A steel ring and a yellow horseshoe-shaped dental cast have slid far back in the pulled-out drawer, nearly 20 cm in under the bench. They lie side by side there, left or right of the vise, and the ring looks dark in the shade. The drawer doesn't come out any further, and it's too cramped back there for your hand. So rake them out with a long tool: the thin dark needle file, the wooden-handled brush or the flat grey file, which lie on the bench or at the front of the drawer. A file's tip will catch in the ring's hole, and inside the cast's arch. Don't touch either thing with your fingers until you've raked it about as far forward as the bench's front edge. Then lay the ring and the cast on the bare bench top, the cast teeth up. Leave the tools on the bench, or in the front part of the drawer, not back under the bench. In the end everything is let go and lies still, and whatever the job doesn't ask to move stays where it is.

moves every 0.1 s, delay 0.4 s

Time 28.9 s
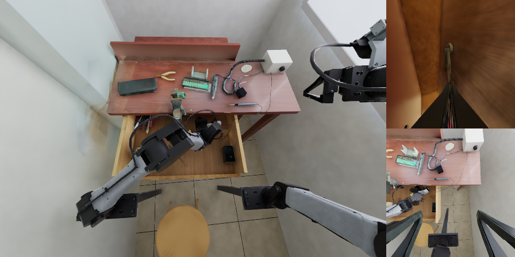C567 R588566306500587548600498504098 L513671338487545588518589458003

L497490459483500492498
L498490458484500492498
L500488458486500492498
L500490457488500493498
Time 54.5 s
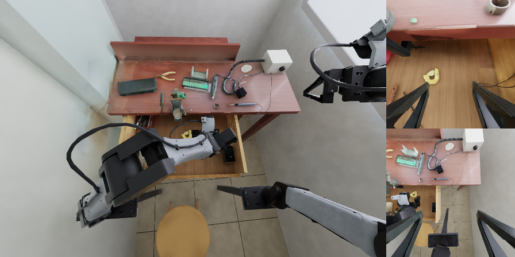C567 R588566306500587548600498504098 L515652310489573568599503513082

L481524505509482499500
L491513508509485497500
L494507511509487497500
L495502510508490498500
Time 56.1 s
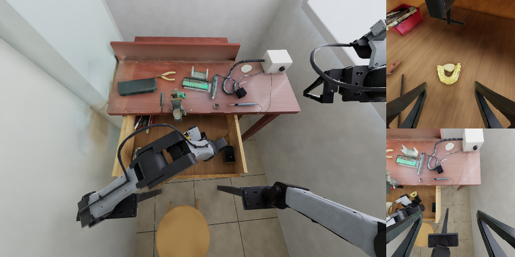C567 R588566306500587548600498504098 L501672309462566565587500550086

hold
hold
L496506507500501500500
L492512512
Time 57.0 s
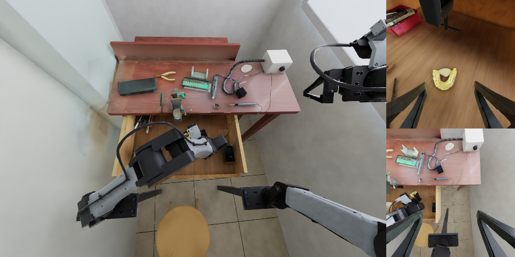C567 R588566306500587548600498504098 L501672314464564568586494551086

L488514499497503505500
L489514498497503505500
L489514498497502505500
L489516499497502505500
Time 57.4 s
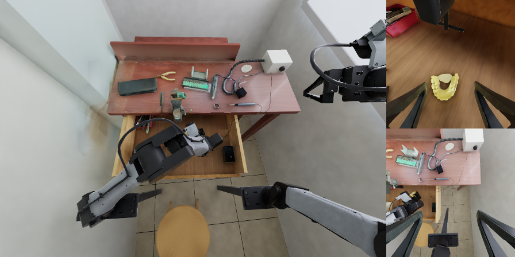C567 R588566306500587548600498504098 L499676317465564568587495550086

L489516499497502505500
L491513498498502504500
L493510497498502504500
L494508495498502504500
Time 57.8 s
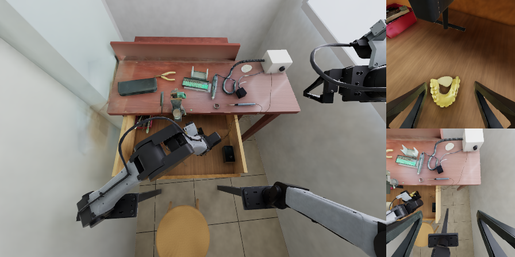C567 R588566306500587548600498504098 L498678318465564569587496549086

L494508495497502504500
L494508495498501504500
L494508495498501504462
L494507495498501503462
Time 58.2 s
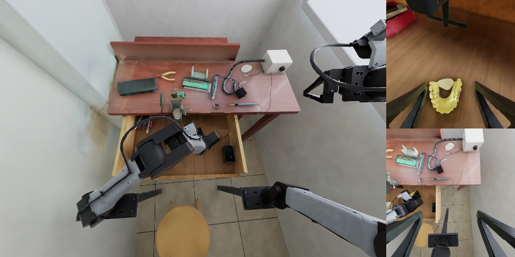C567 R588566306500587548600498504098 L497679319465563569587496548086

L496504496498501502483
L497503496498501501490
L499503497498501500490
L499503497498501500490
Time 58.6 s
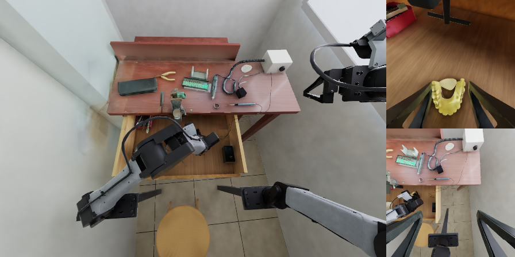C567 R588566306500587548600498504098 L496680318464563569588498548060

L499503497
L499503497
L499503497
L499503497
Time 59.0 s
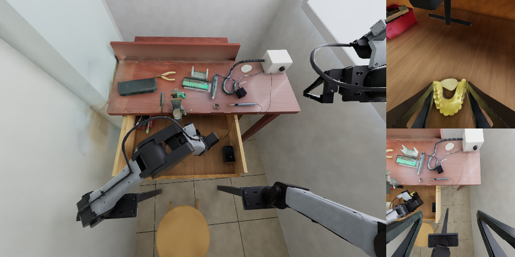C567 R588566306500587548600498504098 L496680318463562569588499548060

L500503497
L500503497
L500502498
L500502498
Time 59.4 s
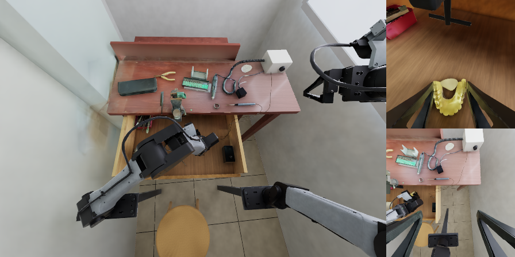C567 R588566306500587548600498504098 L496680318463562569588499548060

L501502498
L501502499
L501502499
L501502499
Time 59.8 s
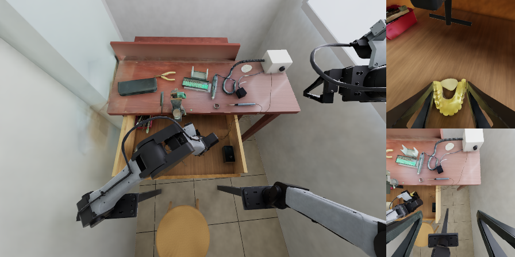C567 R588566306500587548600498504098 L496680318463562569588499547060

L501502499
L501502499
L501502499
L501502499
L501502499
L502492488
L502482477
L508469473500503499490
L521457475503507496490
L533441485507512494490
L540426496510516493490
L534433508512512494490
L531430516513510495490
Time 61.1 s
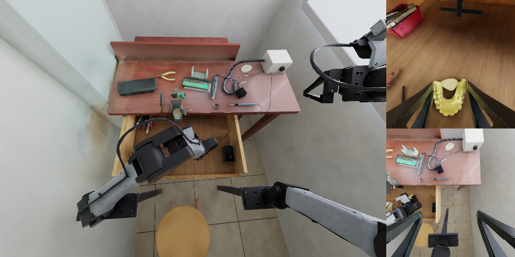C567 R588566306500587548600498504098 L493679307463568563590508543060

L526429517512509498490
L527420521512509498490
L524429521513506496490
L526425525514506495490
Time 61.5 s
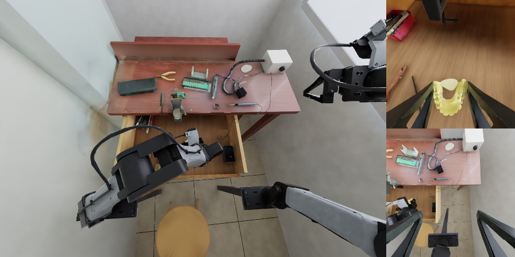C567 R588566306500587548600498504098 L501667303476571566595505529060

L526420528513506495490
L524428526513504495490
L526419531514504493490
L518434527514501494490
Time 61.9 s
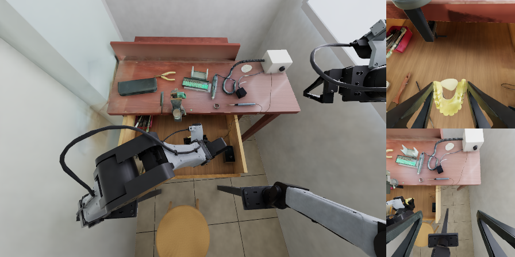C567 R588566306500587548600498504098 L505656304482571568598507519060

L515433535514501494490
L515431543514502494490
L513436539513500494490
L511440545514499494490
